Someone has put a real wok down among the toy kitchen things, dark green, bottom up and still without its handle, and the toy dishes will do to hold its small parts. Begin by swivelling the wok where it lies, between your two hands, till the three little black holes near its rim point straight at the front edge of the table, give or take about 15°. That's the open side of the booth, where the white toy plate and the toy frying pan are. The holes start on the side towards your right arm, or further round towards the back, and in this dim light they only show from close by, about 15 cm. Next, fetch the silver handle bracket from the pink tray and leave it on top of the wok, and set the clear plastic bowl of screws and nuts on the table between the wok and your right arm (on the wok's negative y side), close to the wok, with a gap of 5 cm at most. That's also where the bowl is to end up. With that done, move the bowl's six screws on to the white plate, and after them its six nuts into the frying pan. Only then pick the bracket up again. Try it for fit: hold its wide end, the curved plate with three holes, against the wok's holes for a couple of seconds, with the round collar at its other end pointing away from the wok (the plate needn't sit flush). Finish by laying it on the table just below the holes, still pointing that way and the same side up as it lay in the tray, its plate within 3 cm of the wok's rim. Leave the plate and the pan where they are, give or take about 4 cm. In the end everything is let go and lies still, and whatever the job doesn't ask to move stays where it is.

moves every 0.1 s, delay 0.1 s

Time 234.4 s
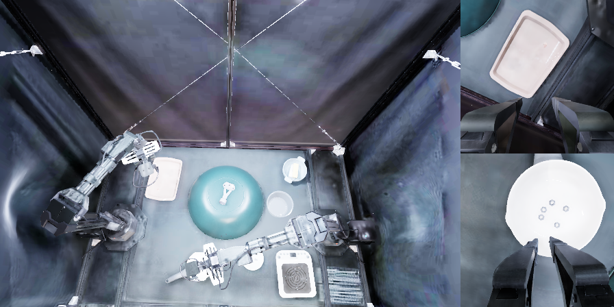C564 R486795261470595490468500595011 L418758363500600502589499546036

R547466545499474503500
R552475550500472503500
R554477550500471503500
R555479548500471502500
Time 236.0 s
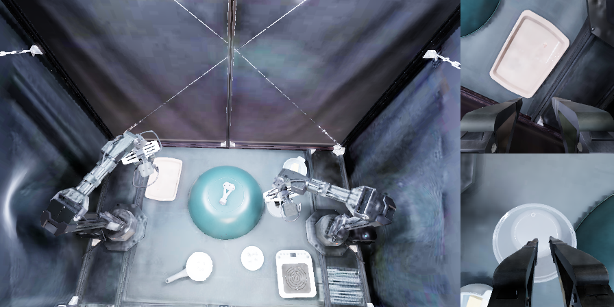C564 R564783321509596472403502476011 L418758363500600502589499546036

R504525505
R502516503
R501507503
R500502503
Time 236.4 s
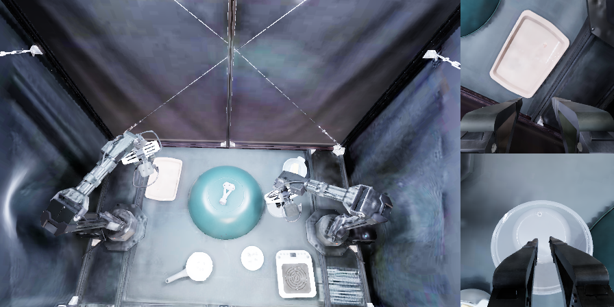C564 R566790322510596473404502473011 L418758363500600502589499546036

R501501502
R501500502
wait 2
R501503500
R501505500
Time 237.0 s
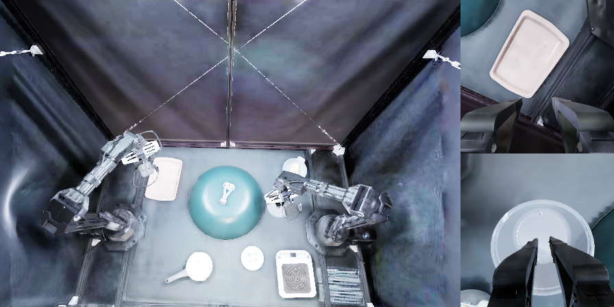C564 R566790322510596473404502473011 L418758363500600502589499546036

R503512497500502500500
R505518494500503499500
R505522492500504499500
R505522491499504499500
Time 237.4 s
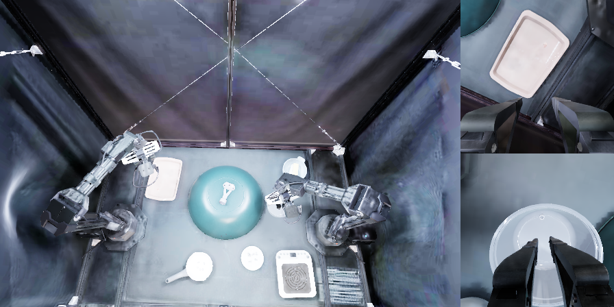C564 R568795321510596473403503475011 L418758363500600502589499546036

R504523491
R502523491
R501517493
R500511494
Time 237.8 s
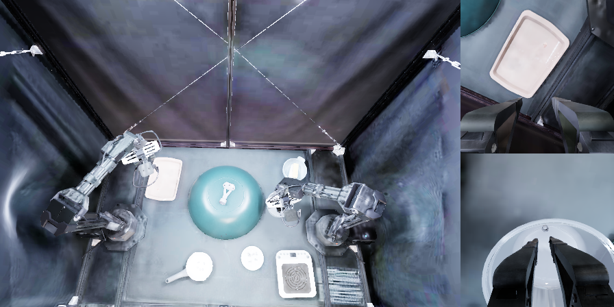C564 R569803319509596472402503479011 L418758363500600502589499546036

R500508495
R501508495
R501505495
R500502496
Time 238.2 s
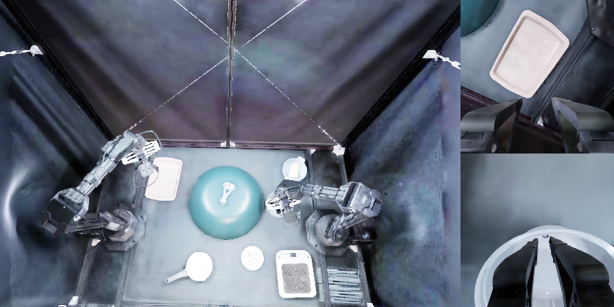C564 R569806319509596472402503479011 L418758363500600502589499546036

R499501498
R500501497
R499500497
R500500497
R500500497
R500500497
R500500497
R500500498
R500500497
R500500497
hold
R500500497
R500500498
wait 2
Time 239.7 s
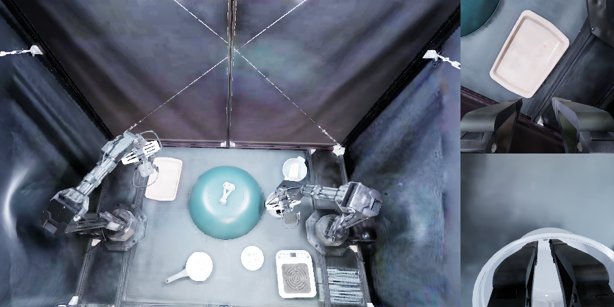C564 R569806318509596472402503479011 L418758363500600502589499546036

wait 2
R500500498
R500500497
R500501497
R500502497
R500501499501501501495
R499501499501501501495
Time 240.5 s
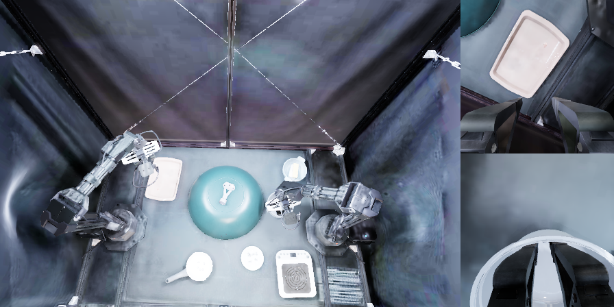C564 R569806317509595472402503478010 L418758363500600502589499546036

R500501499500500500495
R500501499500500500495
R500500499500500500495
R500501499500500500495
R500501499500501500506
hold
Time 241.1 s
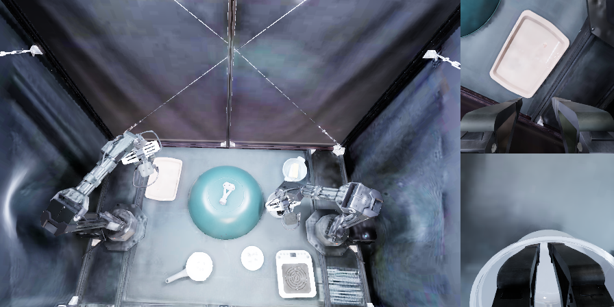C564 R569806317509596472402503478006 L418758363500600502589499546036

hold
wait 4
R500494501
R499487503
R496464511
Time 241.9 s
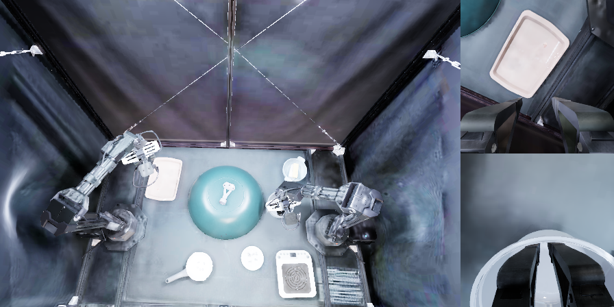C564 R570806317510595471403503478007 L418758363500600502589499546036

R491443520
R486434522502504502500
R483436519502506501500
R464457498501515502500
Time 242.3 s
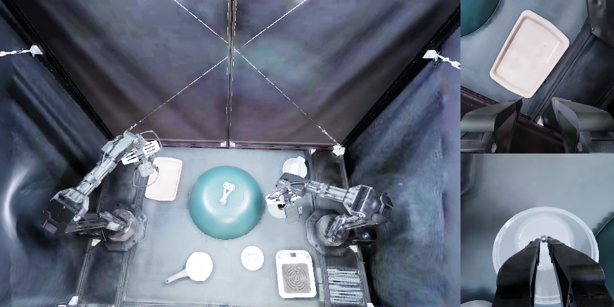C564 R567789320510595470402504479007 L418758363500600502589499546036

R449476479501523503500
R435490463500528504500
R430496456499529504500
R427498454498530504500
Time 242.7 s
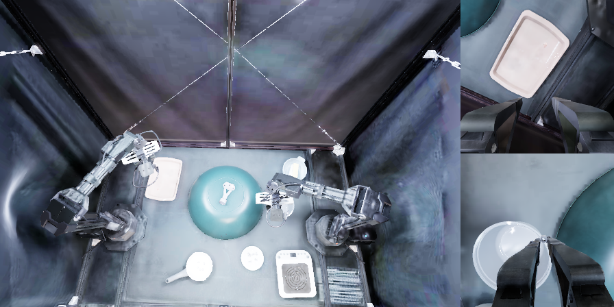C564 R551782313501595470400504508007 L418758363500600502589499546036

R426498454499530504500
R426498455499530505500
R426497455499530505500
R426496456499530506500
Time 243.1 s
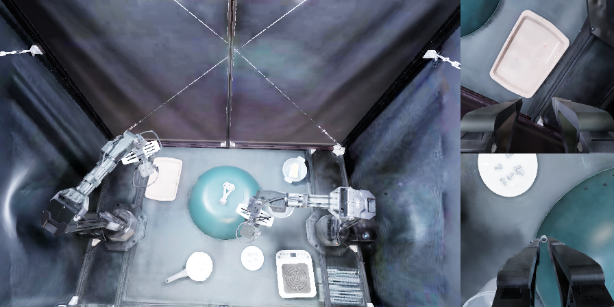C564 R527784297490595471411504546007 L418758363500600502589499546036

R425496455499530506500
R425494454499530506500
R425494455499530506500
R425492454500530507500
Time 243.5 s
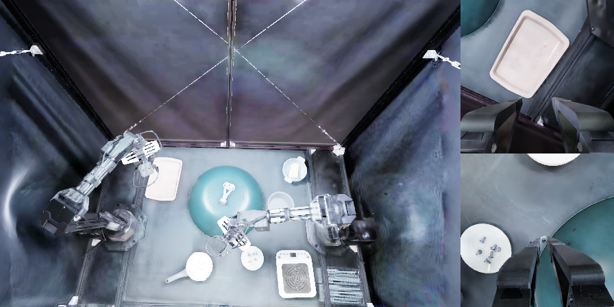C564 R504786281478595478436503577007 L418758363500600502589499546036

R425492454500530507500
R432494459500526507500
R438498464499522507500
R456509478500513506500
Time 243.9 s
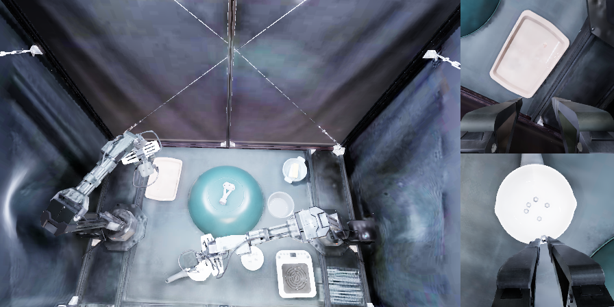C564 R481789265470595488468501595007 L418758363500600502589499546036

R471520490500506505500
R480518498500502505500
R483514500499502506500
R486504500499502506500
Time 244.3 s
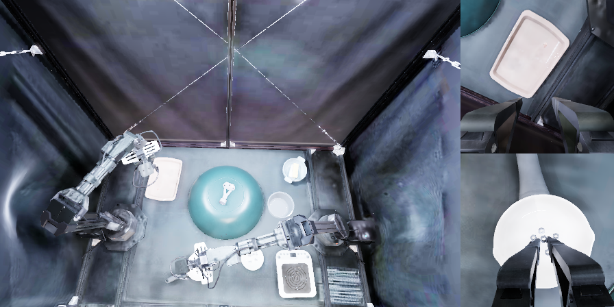C564 R475801261469595492475500597007 L418758363500600502589499546036

R489500500499501505500
R492498501499501504500
R493498501499501504500
R494499501500501503514
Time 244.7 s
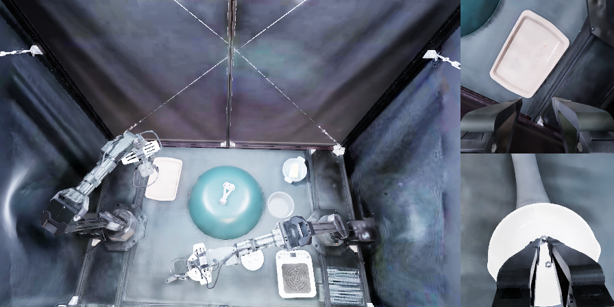C564 R472804261467594491475500597007 L418758363500600502589499546036

R495498502500501502505
R496497503
R497495501
R496495502
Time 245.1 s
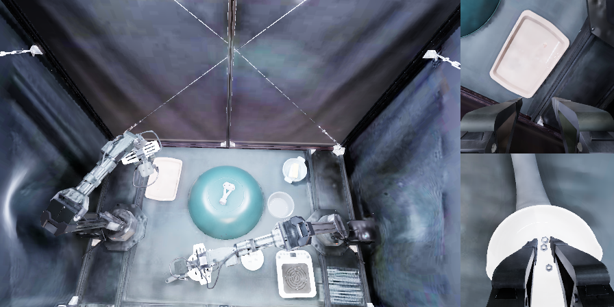C564 R472805261466594491475500597012 L418758363500600502589499546036

R496495502
R496494501
R496495501
R496495502
R496495502
R496495502
R496495502
R496495503
R496488502
R497481503
R496461503
R494442502499501503500
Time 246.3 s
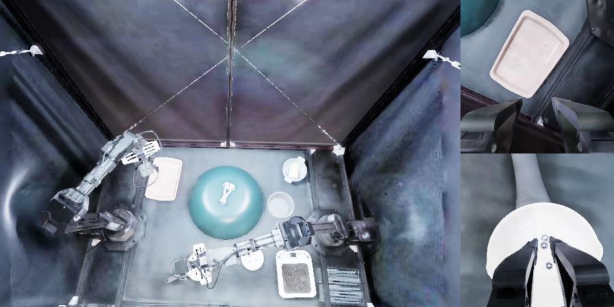C564 R473805261469595492475500597012 L418758363500600502589499546036

R492430516502496504500
R491424529504492505500
R495430552507487503507
R498436569509483502507
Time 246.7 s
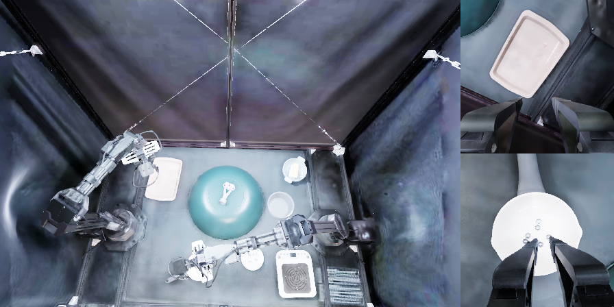C564 R475794265475597494465497594013 L418758363500600502589499546036

R504439578509482500509
R509439576509481500506
R514439571507480499508
R518439568507480499506
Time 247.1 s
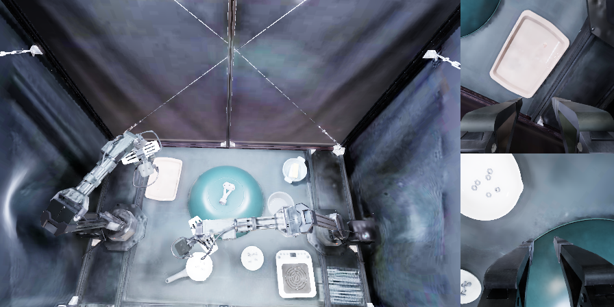C564 R479783290485599498441492580023 L418758363500600502589499546036

R523439567505479498508
R528440566504479497505
R533439564503479497508
R537440562502479497506
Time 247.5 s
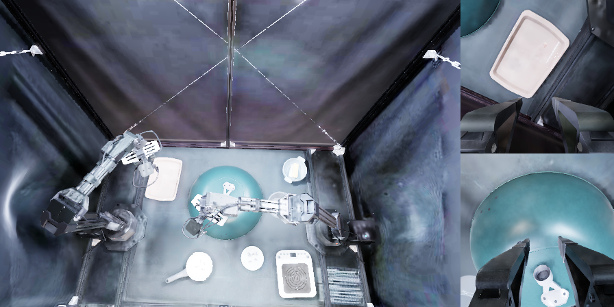C564 R489771311496600499419497558033 L418758363500600502589499546036

R536448554501481498507
R534456546500483499500
R520480528501491502500
R509500514501497505500
